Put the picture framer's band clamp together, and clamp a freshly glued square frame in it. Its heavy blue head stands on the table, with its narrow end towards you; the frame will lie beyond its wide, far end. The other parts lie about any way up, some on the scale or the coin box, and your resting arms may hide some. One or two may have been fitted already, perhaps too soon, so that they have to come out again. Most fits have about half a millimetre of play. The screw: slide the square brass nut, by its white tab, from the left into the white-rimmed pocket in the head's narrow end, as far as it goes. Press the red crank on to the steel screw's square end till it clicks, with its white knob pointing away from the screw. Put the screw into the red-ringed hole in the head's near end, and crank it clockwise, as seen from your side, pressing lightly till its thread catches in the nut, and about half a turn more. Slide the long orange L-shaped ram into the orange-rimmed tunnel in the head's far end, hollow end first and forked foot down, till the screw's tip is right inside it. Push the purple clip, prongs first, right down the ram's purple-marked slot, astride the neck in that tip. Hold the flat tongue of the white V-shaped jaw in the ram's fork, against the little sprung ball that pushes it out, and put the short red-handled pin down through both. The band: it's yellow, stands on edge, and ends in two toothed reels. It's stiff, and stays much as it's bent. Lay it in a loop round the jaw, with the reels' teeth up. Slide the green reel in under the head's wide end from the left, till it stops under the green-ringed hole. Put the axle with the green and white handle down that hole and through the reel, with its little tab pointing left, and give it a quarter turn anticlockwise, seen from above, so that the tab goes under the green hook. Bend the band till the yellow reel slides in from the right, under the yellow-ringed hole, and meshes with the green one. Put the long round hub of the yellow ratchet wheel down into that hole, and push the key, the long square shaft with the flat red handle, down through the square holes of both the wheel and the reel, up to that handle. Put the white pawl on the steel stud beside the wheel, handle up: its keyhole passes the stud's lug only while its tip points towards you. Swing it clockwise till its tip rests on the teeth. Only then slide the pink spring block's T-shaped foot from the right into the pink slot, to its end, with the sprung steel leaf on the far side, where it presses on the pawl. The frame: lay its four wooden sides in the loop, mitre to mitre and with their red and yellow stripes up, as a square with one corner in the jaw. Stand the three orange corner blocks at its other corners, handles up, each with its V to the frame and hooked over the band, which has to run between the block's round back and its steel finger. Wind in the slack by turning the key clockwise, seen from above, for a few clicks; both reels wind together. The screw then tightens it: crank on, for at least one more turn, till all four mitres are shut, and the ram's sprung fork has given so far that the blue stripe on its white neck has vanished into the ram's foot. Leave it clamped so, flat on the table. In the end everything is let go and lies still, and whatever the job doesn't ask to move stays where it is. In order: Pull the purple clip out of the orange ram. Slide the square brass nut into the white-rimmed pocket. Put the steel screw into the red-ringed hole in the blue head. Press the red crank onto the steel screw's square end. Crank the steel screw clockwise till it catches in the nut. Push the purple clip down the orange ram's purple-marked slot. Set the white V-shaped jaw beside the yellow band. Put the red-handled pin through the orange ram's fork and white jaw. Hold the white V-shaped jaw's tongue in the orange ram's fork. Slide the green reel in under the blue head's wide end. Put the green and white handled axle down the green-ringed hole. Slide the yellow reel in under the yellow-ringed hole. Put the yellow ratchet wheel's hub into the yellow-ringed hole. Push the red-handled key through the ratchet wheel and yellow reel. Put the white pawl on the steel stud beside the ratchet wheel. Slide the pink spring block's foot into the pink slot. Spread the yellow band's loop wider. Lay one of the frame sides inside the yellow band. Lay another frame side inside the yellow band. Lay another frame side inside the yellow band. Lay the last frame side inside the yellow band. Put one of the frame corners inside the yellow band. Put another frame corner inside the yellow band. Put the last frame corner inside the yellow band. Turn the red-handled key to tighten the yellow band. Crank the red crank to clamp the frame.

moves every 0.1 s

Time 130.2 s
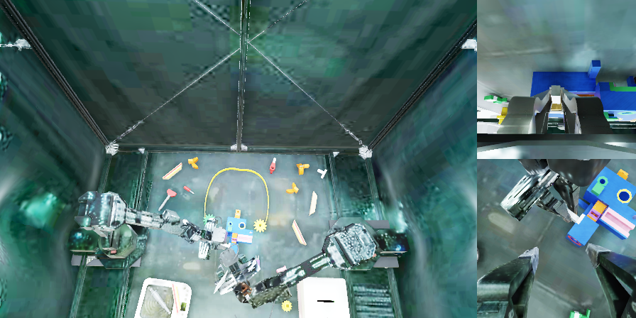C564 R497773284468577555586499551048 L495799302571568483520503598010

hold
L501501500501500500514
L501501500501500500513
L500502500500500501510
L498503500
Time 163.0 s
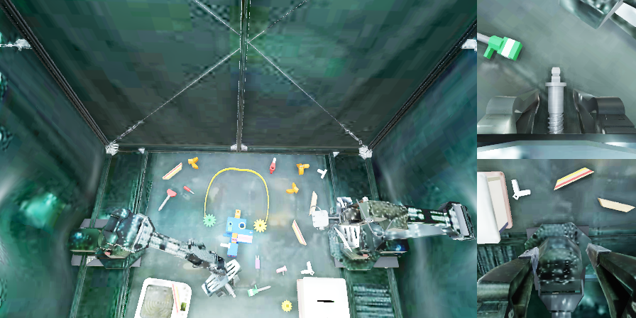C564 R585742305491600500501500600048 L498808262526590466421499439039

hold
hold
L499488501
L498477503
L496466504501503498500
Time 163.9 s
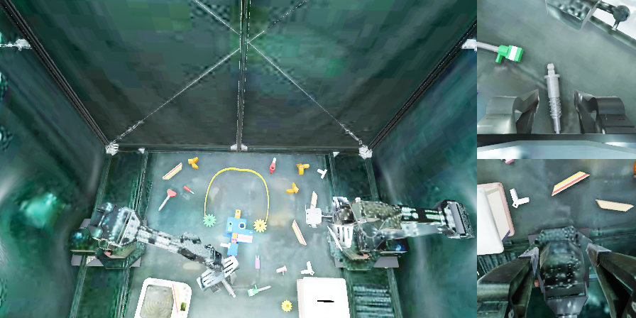C564 R579742306492600503510498599048 L495794265523591466414503450039

R471499498503507501500 L493475505503510495500
R465500497504510501500 L492478505503512495500
R459501495505511501500 L489478507504514495500
R472500496503507501500 L493483506503509496500
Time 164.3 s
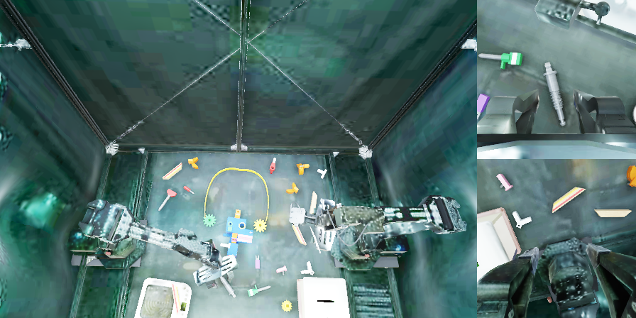C564 R569743306493599508521494598048 L493788266523591466408509461039

R473501494503506502500 L491484506503508497500
R468503493504509503500 L489483507504511496500
R461505490504510503500 L487480509504513496500
R473502492503506503500 L491486506503509497500
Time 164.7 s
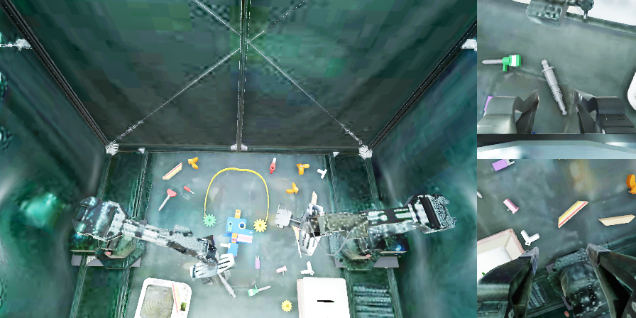C564 R557745303493599513533490594048 L490782269522592467404514474039

R474503491503506503496 L490488507503509497500
R470505488504507504500 L488486507504511497500
R464508486504508504500 L485483509504512496500
R475504489503505504500 L489488507503508497500
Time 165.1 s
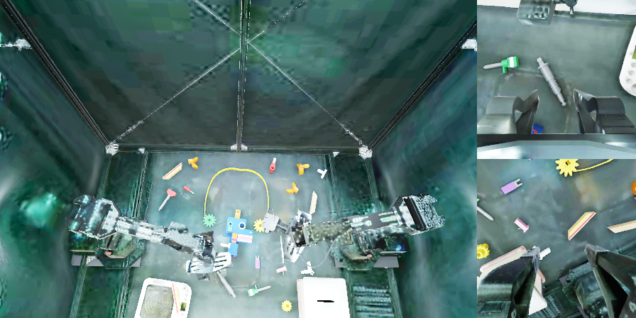C564 R547749300493598517542487590045 L486778271521592468403518487039

R476505489503505504500 L489489507503509497500
R472507486503507505500 L487488508504511497500
R467510482504508506500 L485485510505513497500
R478505487503505504500 L489489507503509498500
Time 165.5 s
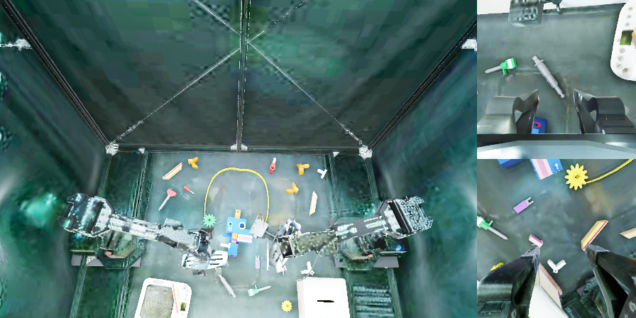C564 R537753296491597521550486585045 L483774274520593470402521500039

R478505485502504505500 L489490507503509498500
R475509483502505506500 L487489508504511497500
R470512479503506507500 L484486510505513496500
R480506484502504505500 L489490508503509497500
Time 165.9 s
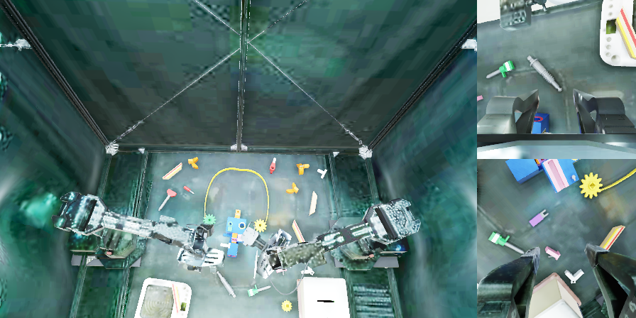C564 R529759290489596525557486581045 L479770276519594471404524513039

R481506483502504505500 L488491508503509498500
R478509480502505506500 L486491509504511498500
R474514476502505507500 L483488510505513497500
R482506482501503506500 L488492507504509498500
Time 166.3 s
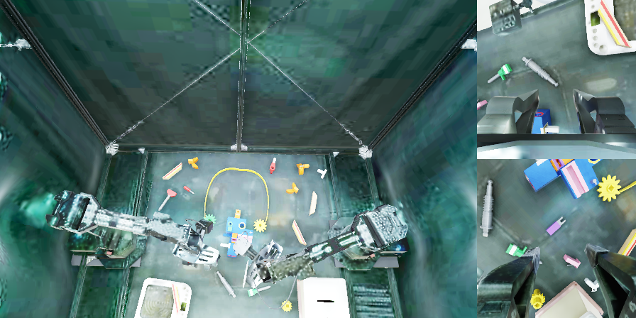C564 R522764285488595528563486577045 L476767278518594472406525524039

R483507481501503506500 L488492508504509498500
R481510479502504507500 L485492509505511498500
R478514473502505508500 L483489511505513497500
R485506480501503506500 L488493508503509498500
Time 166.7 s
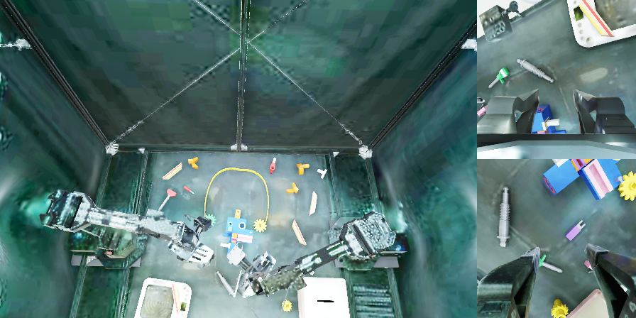C564 R516771279485594530568487572045 L472763281518595475411526537039

R486506480501502506500 L488494508503509499500
R483510478500504508500 L485493510505511499500
R481515472500504508500 L482491511506513498500
R488507479500502506500 L487494508504509498500
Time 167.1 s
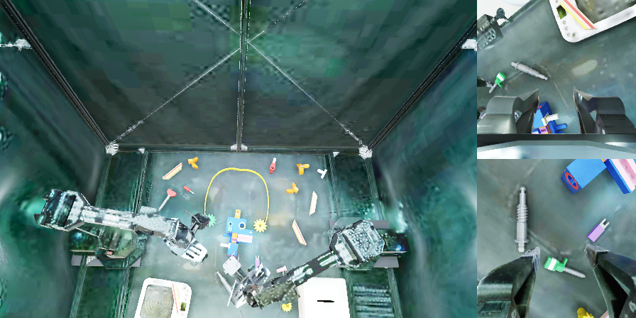C564 R510780271482593532572490568045 L467759284517596477418526550039

R489507479500502507500 L487495508504509499500
R487510476500503508500 L485493510504511499500
R485515471500503509500 L482491512505513498500
R487517468500503508500 L478490514506516498500
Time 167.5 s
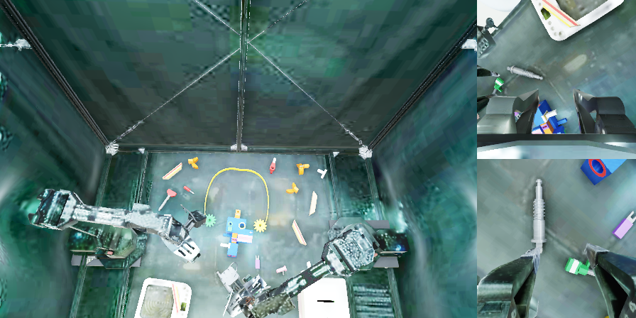C564 R506788264478591534576494564045 L462756288516597480426525562039

R487516469500503508500 L474489516508518498500
R491505479499501506500 L471488518508519498500
R495494488499499505500 L470488518508520499500
R497487495499500504500 L469489518508520499500
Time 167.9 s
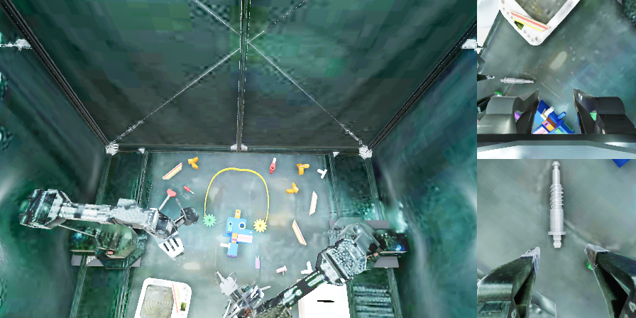C564 R504794258476591534578497563045 L452751293514598485444521580039

R497486496500500504500 L468490518509520500500
R498487497500500503500 L468491518509520500500
R498487496499499503500 L468492518509520501500
R499486496499499503500 L466492518508520501500
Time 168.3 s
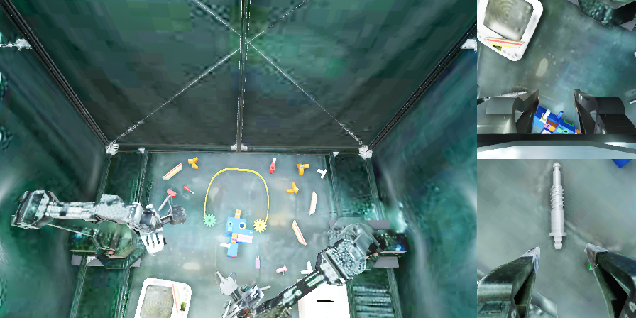C564 R503795258475590535578497563045 L442746299513599491464513592039

R499486496499499503500 L467493517508519501500
R499486496 L478498512505512502500
R500486497 L481499510505510502500
R500486497 L483500509505510502500
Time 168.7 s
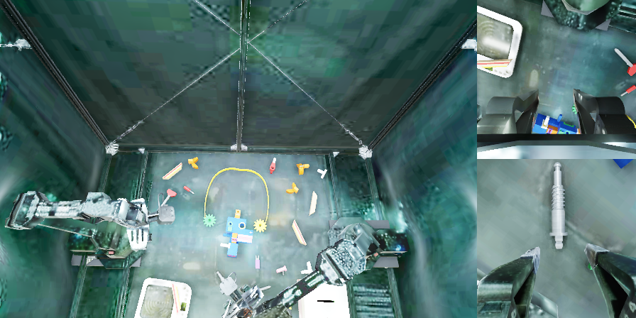C564 R503795258475590534578498563045 L432743304511599496482506598039

R499486497 L482500509505511502500
R499486497 L485501507504510503500
R500486497 L492502504502506503500
R500486497 L493502504502504502500
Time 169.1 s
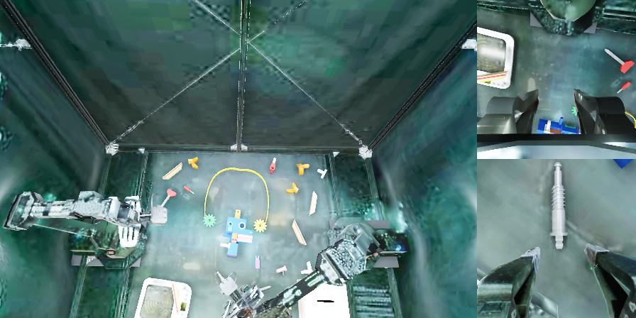C564 R503795258475590534578498563045 L427742306510599498492502600039

R500486497 L494502504502504502500
R500486497 L493502504502505502500
R500486497 L493502504502505503500
R499486497 L493503503502505503500
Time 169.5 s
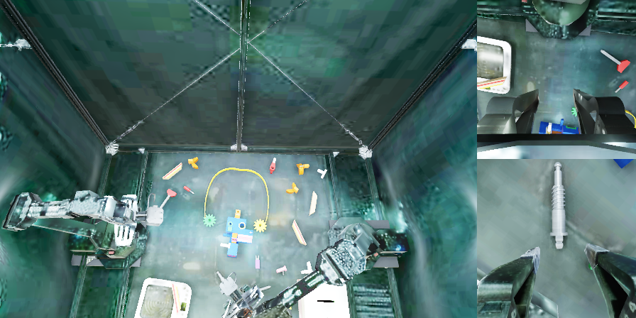C564 R503795258475590534578498563045 L424741307510599500496501600039

R499486498 L494503503502504503500
R499486498 L496503503501503502500
R499486498 L499504502501502502500
R499486498 L500504501
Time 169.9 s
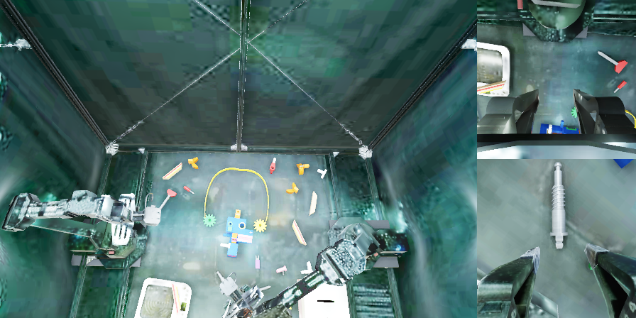C564 R503794258475590534578498563045 L422741308510600501499500600039

R499486498 L501504500
R500488497 L501504500
R500492498 L502504500
R501496499 L502504500
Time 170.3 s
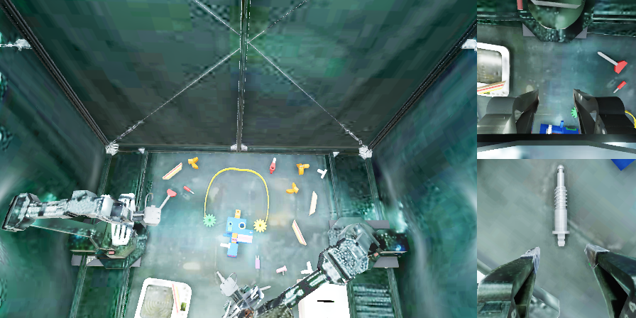C564 R503792257473590534577500563045 L422741308510600501499499600040

R500497500 L502504500
R500497500 L502504500
R500497500 L502504500
R500497500 L501504500
R500497500 L501503499
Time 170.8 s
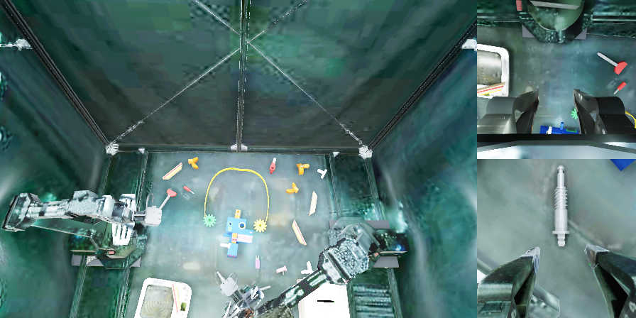C564 R503791257473590534577500563045 L422741308508600501499499600040

R500498500
hold
hold
hold
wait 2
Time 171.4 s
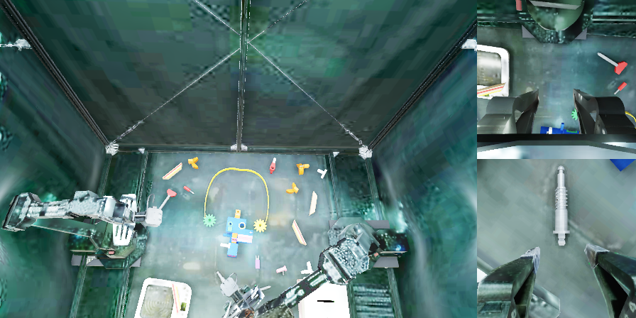C564 R503791257472590534577500563045 L423742308508600501500499600040

hold
hold
R499507502500501500493
R498513504500501500493
R498517505500501500493
